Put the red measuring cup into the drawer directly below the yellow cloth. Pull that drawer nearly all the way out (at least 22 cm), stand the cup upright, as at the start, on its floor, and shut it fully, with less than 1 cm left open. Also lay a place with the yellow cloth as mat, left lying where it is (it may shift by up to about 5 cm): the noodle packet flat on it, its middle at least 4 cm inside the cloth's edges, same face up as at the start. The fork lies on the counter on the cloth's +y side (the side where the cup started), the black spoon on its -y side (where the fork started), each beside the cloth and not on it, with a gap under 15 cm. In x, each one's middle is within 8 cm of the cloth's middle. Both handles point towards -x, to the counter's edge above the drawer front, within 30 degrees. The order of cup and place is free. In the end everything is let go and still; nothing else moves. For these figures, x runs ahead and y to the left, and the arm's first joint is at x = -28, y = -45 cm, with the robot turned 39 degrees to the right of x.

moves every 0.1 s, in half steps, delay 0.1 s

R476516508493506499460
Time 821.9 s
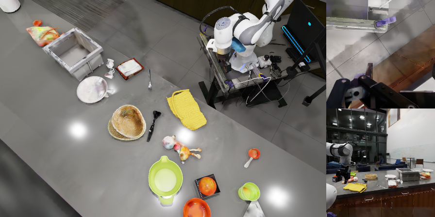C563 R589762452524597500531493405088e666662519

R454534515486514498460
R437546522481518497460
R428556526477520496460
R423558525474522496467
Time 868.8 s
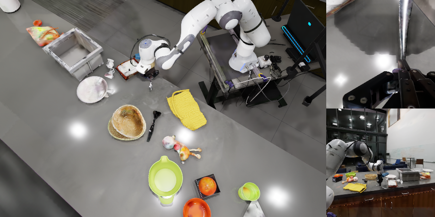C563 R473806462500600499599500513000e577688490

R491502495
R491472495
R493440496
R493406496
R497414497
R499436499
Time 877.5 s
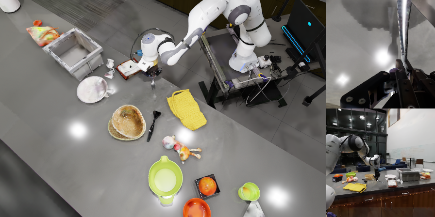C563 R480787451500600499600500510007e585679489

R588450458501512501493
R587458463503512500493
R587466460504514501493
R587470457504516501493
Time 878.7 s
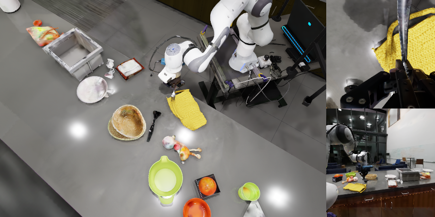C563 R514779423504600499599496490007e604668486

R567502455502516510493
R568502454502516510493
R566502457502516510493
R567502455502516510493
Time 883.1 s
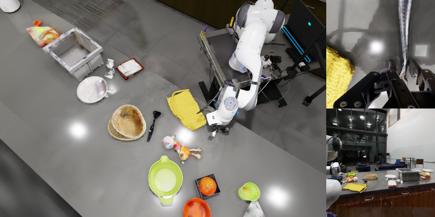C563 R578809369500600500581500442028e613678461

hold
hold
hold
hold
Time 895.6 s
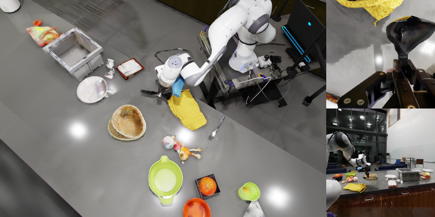C563 R489783419476597509462499407014e601677470

R483498528507562507490
R482498526507560507490
R483498525507560507490
R483500522506562505490
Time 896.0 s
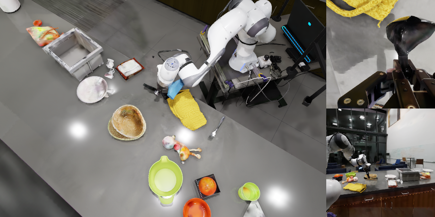C563 R489784423479597516440500420014e601679467

R484500521506562505490
R482502517503562505490
R481504515503562505490e478536477
R481506512503562505490
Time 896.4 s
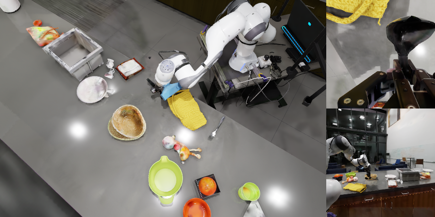C563 R488785427485596523420502441014e599683465

R479508511503564505490
R477510511503564505490
R474512511503564505490
R471514509504562504490
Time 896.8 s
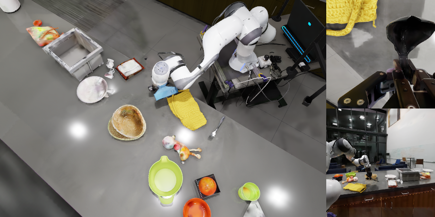C563 R487787430494596527405502470014e595688462

R471514506504562504490
R470516503504562504490
R470518503503562505490
R472520501505562507490
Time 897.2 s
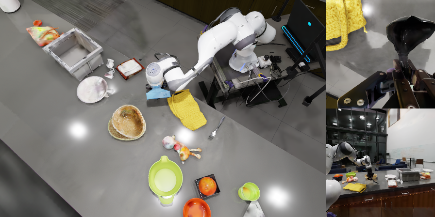C563 R485790432502596528400503496014e590694461

R473522503506562505490
R476528500506564505490
R477536498506564505490
R480540498506550505490
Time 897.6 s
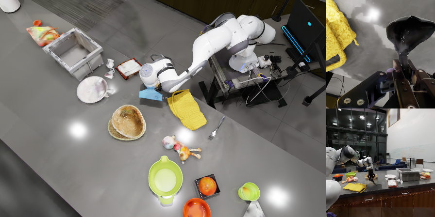C563 R484796433511596526404504529014e584702460

R481538497506534505490
R486530495505522507490
R488522495503518505490
R490514493503514505490
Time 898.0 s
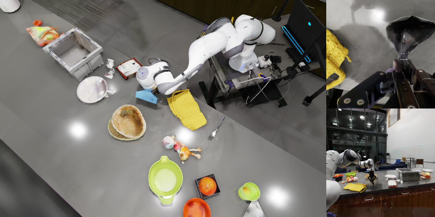C563 R483802433515595526408503540014e581708460

R487506494503512505490
R487506496503510505490
R487508496503508505490
R489512498503508505490
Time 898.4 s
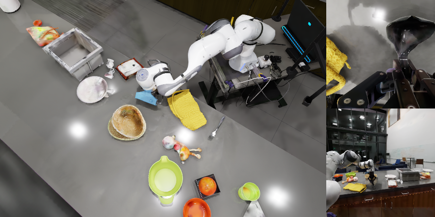C563 R483804433515595526409503542014e581710460

R488508495503508505490
R488504495502508507490
R487498494502508507524
R486496495502508507524
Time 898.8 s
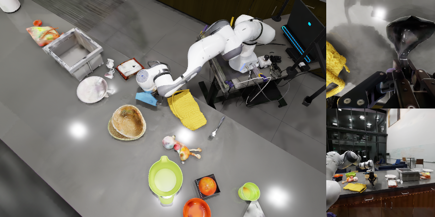C563 R483806433516595526409503542015e580710459

R486496495502508507523
R486496495500506506515
R487498496500506506506
R490500499
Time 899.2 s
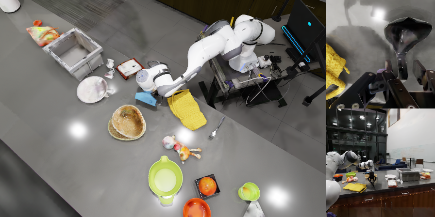C563 R482805432515595526410502544038e580711459

R493502499
R496502499
hold
hold
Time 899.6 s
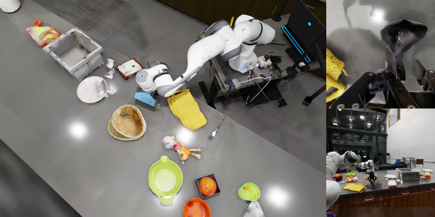C563 R482806432514596526411501545038e580711460

hold
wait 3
R500456503
R499414504
R494392516501486499512
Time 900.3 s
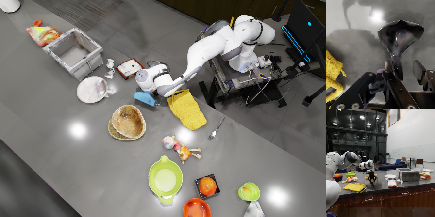C563 R480804432513596526411499545038e580711460

R493384529503474497512
R487398547504458496510
R484418563507448495500
R480434573508442494500
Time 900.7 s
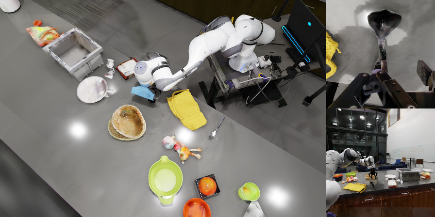C563 R474788436506596527405497532050e581706462

R477446576507440495500
R473454578505440497500
R473460578505438497500
R478466572504438496500
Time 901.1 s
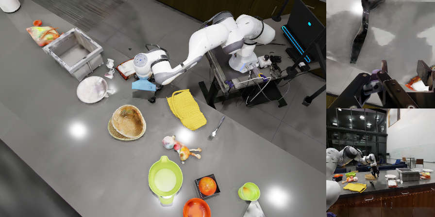C563 R467781445497595531400495504050e582701464

R482472567504438496500
R489480560504438496500
R494486554507436495500
R496492550507436495500
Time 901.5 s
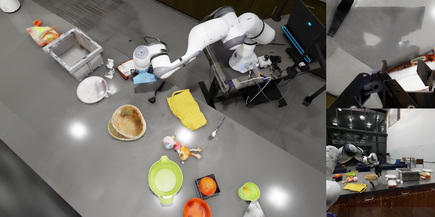C563 R461778453488594531402495480050e583697467

R498496547504436496500
R498498544504436496500
R498500547504434496500
R500500545504434496500
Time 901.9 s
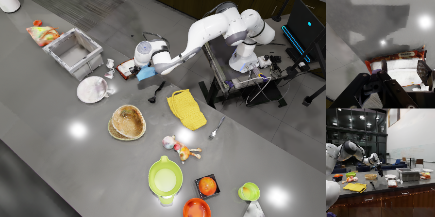C563 R455778461478593528414495450050e584692471

R501500544504434496500
R499502543504434496500
R498502541504434496500
R498502541505434497500
